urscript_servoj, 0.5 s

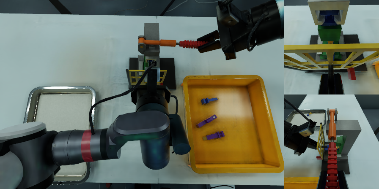R joints -73 -71 67 -77 33 -57 -7, 402 -155 235, -1 81 -59, 100 1 0, 16. L joints -44 17 -69 -101 -25 88 6, 321 -14 100, 74 1 -68, 0 -100 0, 9. Camera 139 14 612, 29 0 -96, 1 -100 1
servoj([-1.2655, -1.2404, 1.1715, -1.3456, 0.5814, -0.9894, -0.1216]) # right
rq_move(171) # right
servoj([-0.7722, 0.2938, -1.2028, -1.7604, -0.4379, 1.5332, 0.1053]) # left
rq_move(209) # left

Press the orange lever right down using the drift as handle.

servoj([-1.1989, -1.1778, 1.1299, -1.2467, 0.5184, -1.0400, -0.2248]) # right
rq_move(255) # right
rq_move(255) # left
